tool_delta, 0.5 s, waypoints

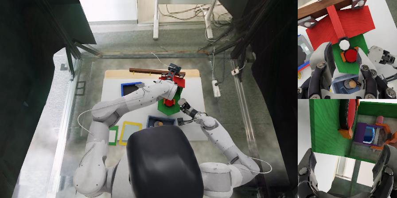R 207 1145 446, -69 26 68, -19 -97 18, 99. L 138 949 503, 27 79 55, 90 -1 -43, 38. Camera 1239, -1 92 39, 100 1 0

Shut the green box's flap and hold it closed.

R507503512500500500501 L500500515500500501494
